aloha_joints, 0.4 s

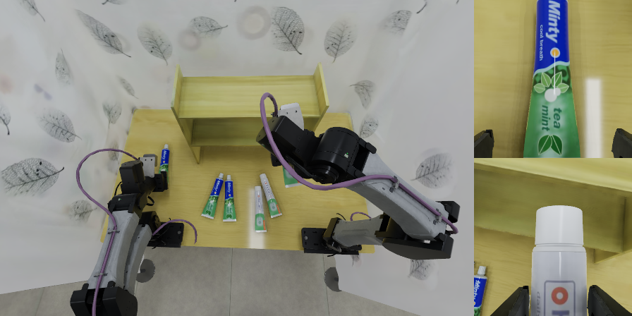R joints 62 81 103 -85 32 41, 210 -102 366, 65 9 -76, 21 -97 7, 31. L joints 7 33 14 -32 3 3, 202 329 84, 63 4 -77, 6 -100 0, 64. Camera -74 -3 896, 40 4 -92, 4 -100 -2
[0.129, 0.569, 0.240, -0.556, 0.046, 0.056, 0.72, 1.087, 1.417, 1.799, -1.487, 0.564, 0.716, 0.35]

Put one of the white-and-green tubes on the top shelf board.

[0.130, 0.571, 0.247, -0.541, 0.043, 0.051, 0.72, 1.046, 1.404, 1.921, -1.503, 0.548, 0.655, 0.00]
